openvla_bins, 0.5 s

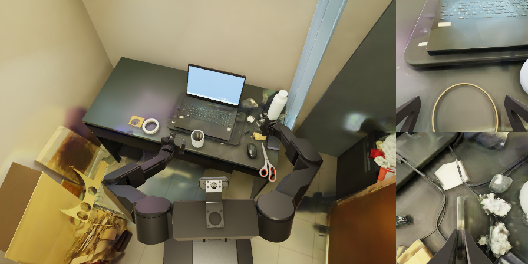R 396 -30 1456, -25 -8 97, 90 -39 19, 9. L -128 50 1418, 31 -49 81, 94 30 -17, 99. Camera 1298, -1 -48 -88

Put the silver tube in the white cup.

49 123 67 83 150 128 7 128 128 128 128 128 128 254
